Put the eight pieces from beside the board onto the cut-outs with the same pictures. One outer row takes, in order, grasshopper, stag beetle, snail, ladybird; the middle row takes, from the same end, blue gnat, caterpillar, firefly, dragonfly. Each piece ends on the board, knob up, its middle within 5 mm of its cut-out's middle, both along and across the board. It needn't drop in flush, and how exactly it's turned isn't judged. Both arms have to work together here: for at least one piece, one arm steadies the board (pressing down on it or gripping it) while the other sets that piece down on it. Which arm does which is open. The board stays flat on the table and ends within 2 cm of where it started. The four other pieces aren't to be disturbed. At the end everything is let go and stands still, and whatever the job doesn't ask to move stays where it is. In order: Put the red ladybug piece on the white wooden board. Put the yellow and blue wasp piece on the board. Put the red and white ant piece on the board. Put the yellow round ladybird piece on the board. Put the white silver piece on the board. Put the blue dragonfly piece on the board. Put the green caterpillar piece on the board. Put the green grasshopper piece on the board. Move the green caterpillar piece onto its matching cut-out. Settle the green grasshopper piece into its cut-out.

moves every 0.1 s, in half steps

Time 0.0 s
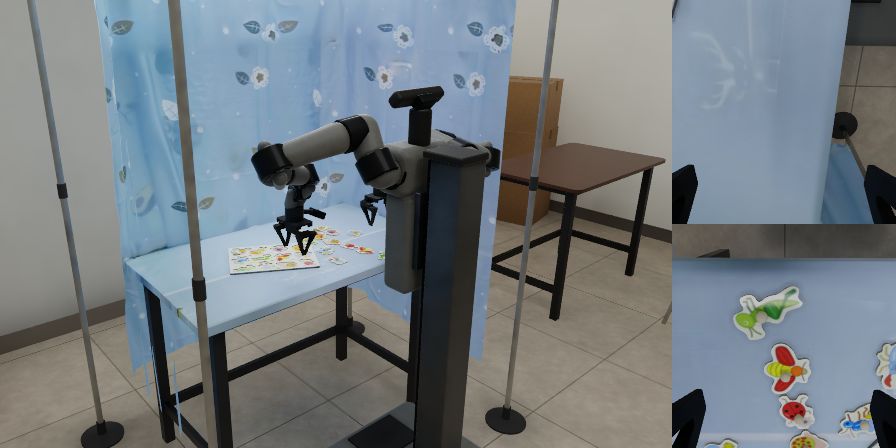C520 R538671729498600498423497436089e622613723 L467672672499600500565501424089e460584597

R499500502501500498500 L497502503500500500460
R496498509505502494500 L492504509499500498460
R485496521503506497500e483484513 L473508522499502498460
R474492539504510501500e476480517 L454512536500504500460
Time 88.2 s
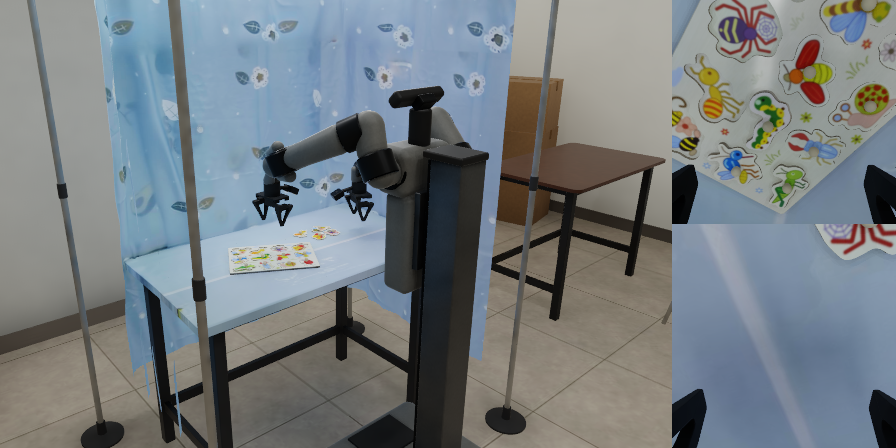C520 R522685785500600500465500594088e589611733 L447669729498600500577501436089e463595647

L552456522501458498500
L529468513501474498500
L517478508499488498500
L507488504
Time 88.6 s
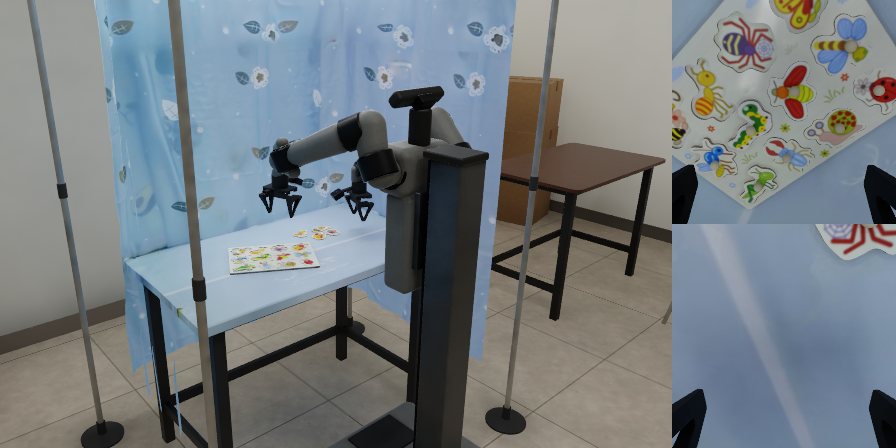C520 R522685785500600500465500594088e589611733 L452663731498600500586502448089e466594651

L507494502
L506498498
L503500497
L503500497
L503500497
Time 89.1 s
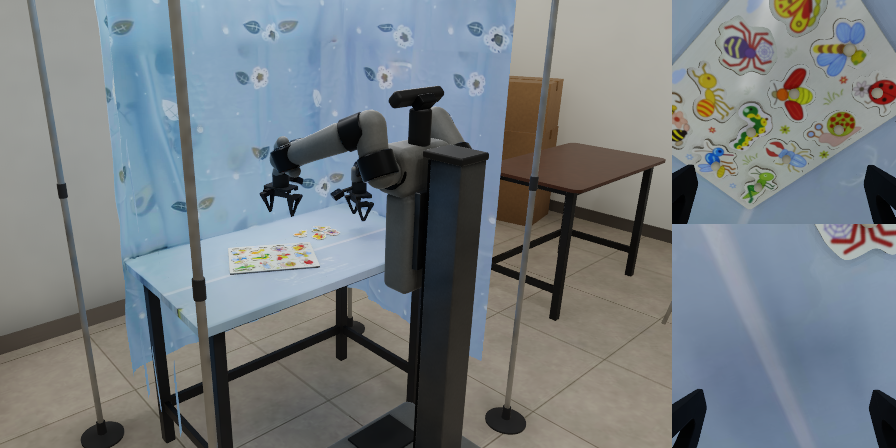C520 R522685785500600500465500594088e589611733 L453663732498600500586501448089e466593652

hold
hold
hold
hold
L496506495500502500460
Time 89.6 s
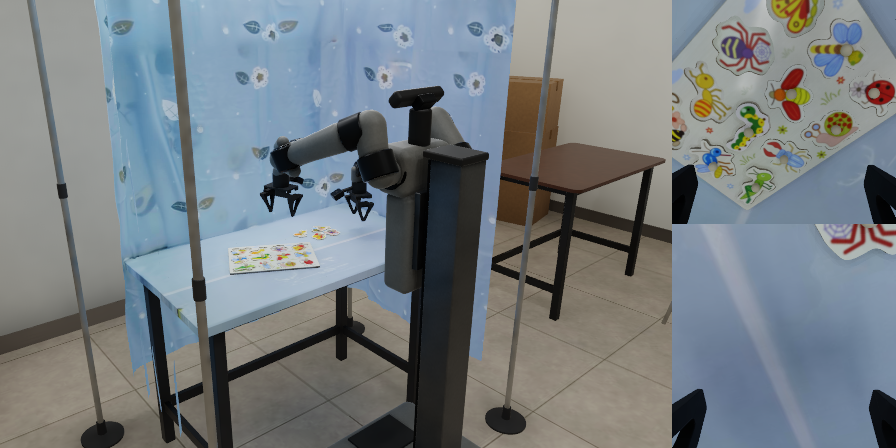C520 R522685785500600500465500594088e589611733 L453663731499600500586501449083e466594651

L491516492500506500460
L466538468502524499460
L443558446502540499473
L405578409499554502489
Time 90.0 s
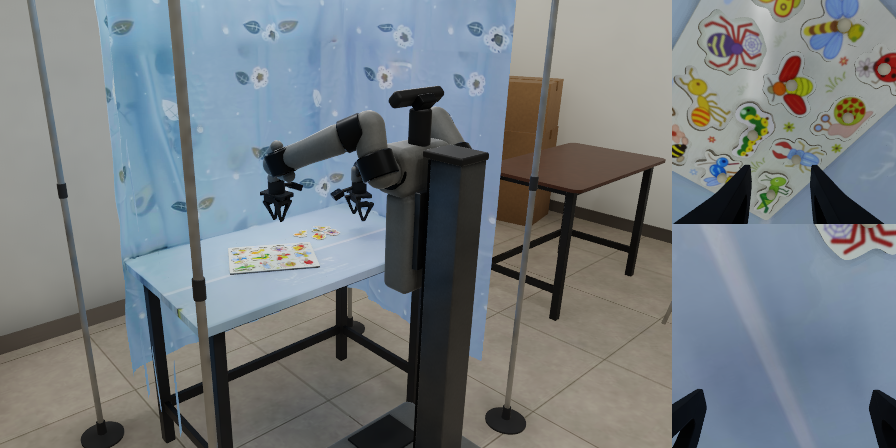C520 R522685785500600500465500594088e589611733 L448670726502600501572500431030e462595643

L386584393499564504500
L388576393499560504500
L402570405499554502500
L434558438501536502500
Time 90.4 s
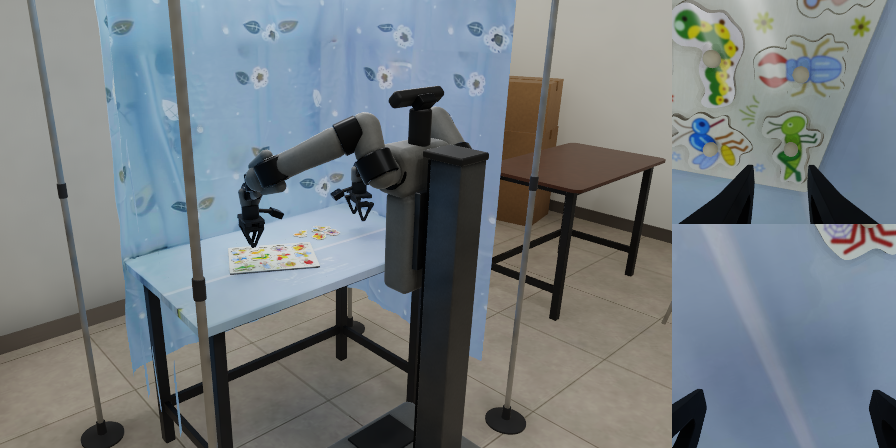C520 R522685785500600500465500594088e589611733 L428684706500600499541499409028e457598628

L461548465501520502500
L491536492502512501500
L502528506502506501500
L502520508
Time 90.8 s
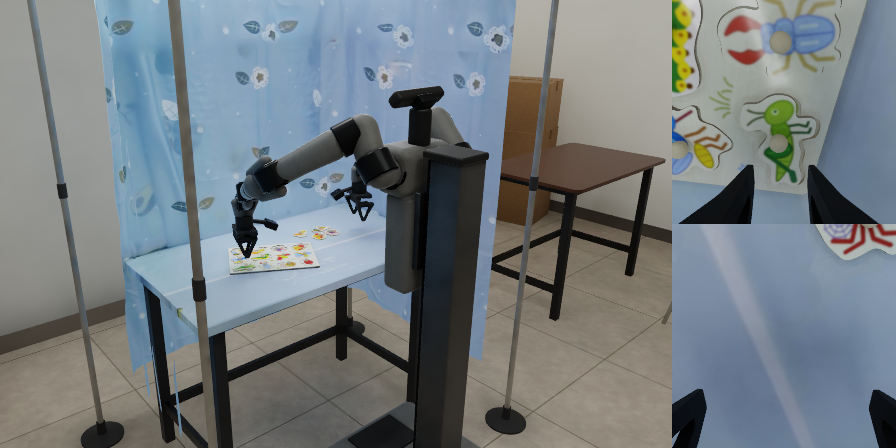C520 R522685785500600500465500594088e589611733 L425690703500600499535499406028e457601628

L500518506
L500512506
L502508506
L502504506
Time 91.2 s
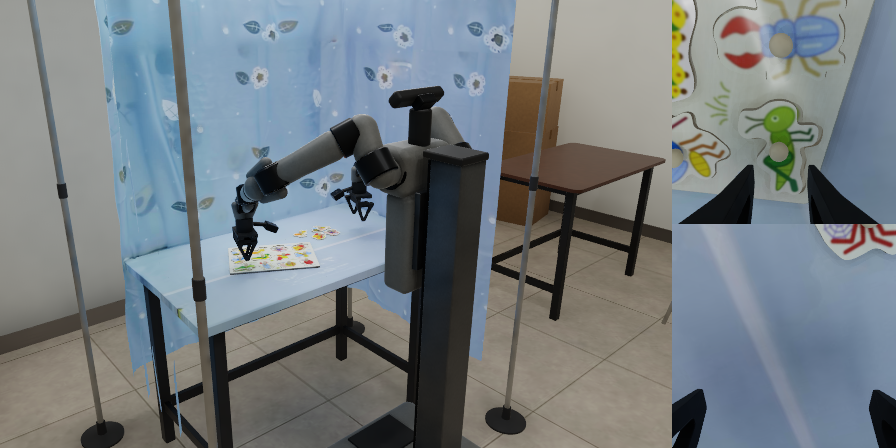C520 R522685785500600500465500594088e589611733 L425692703500600498535499406028e457602628

L500504506
L500504506
L502502506
hold
hold
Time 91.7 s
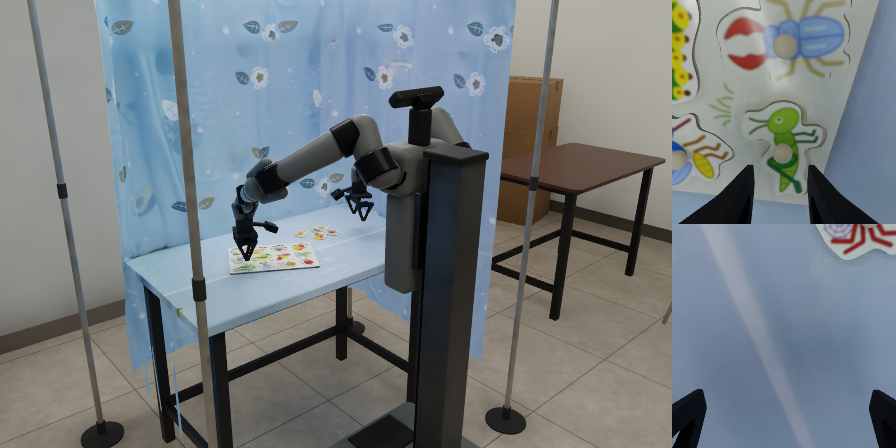C520 R522685785500600500465500594088e589611733 L425693703499600499534500406028e457602629

hold
L499514498
L501526498
L503532497500502500500
L504528499
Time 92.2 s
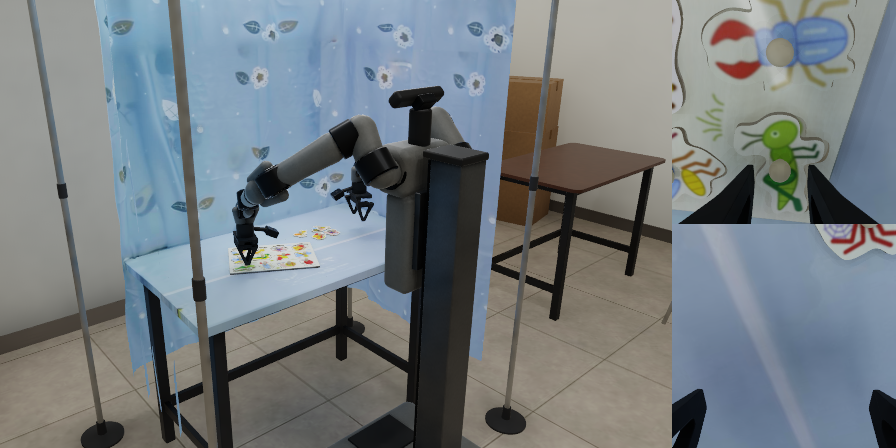C520 R522685785500600500465500594088e589611733 L425697703499600499533500406028e458604629

L501518502
L501512502
L501504502500500500479
L501500502500500500479
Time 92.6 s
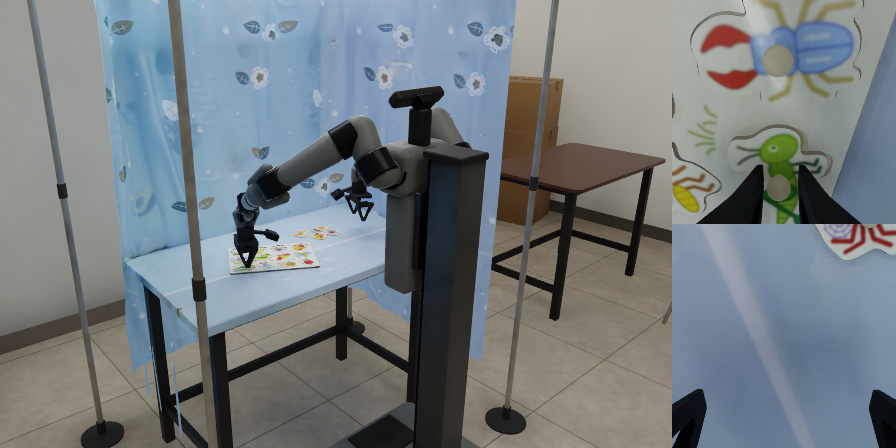C520 R522685785500600500465500594088e589611733 L425699703499600500533500406014e458606630

L499498502500500500489
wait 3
L500494500500500500504
L500490500
L499486498
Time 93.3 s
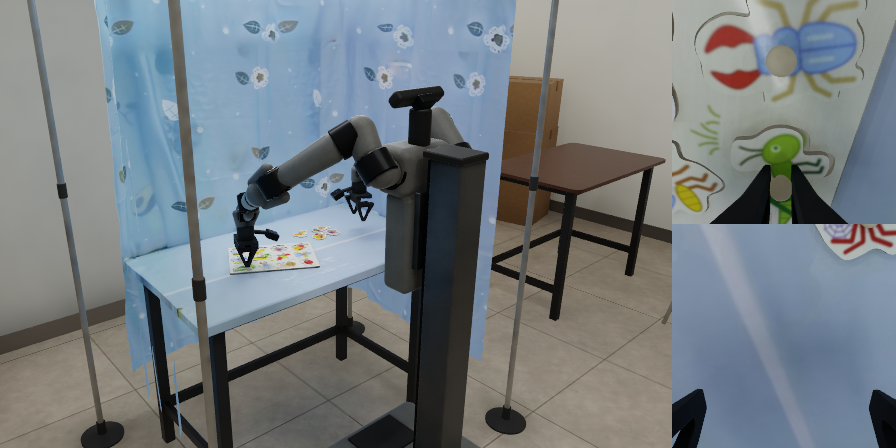C520 R522685785500600500465500594088e589611733 L425699704499600500532500405011e458606630

L500482500
L498474499
L498470492
L497472488
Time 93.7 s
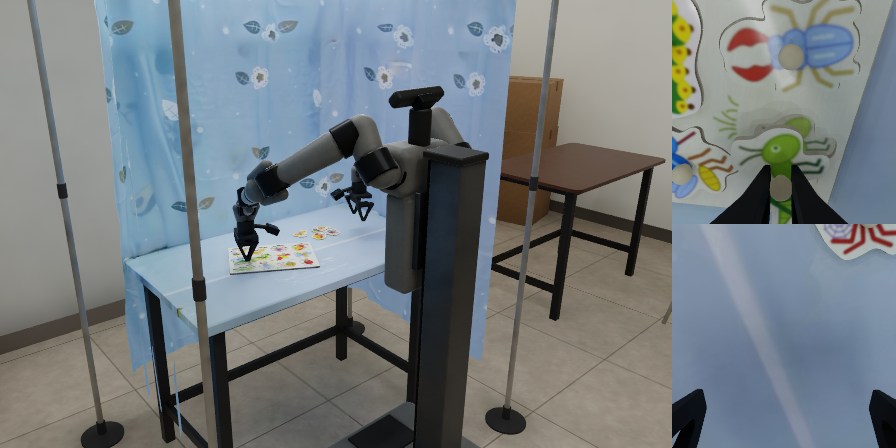C520 R522685785500600500465500594088e589611733 L425694705499600501531502405011e458603629

L495476489
L494486487
L496492487
L501506489
